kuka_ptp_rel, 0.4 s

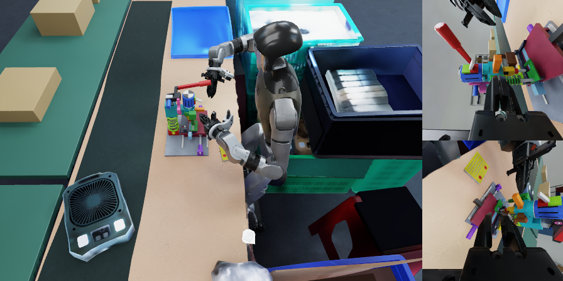R joints -11 -77 7 -15 13 -35 55, 218 -122 150, 18 76 -63, 62 41 67, 12. L joints -10 27 -9 -23 53 -35 -25, 258 -6 150, 53 -84 -9, -5 8 -100, 0. Camera 260 737 948, -3 -61 -79, -100 5 0

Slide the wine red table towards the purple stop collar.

R: PTP_REL {A1 -2.73, A2 -2.61, A3 1.82, A4 -9.87, A5 -7.35, A6 6.01, A7 1.36}
R: GRIP(19.6)
L: PTP_REL {A1 -0.04, A2 0.00, A3 0.03, A4 0.02, A5 -0.02, A6 -0.05, A7 -0.03}
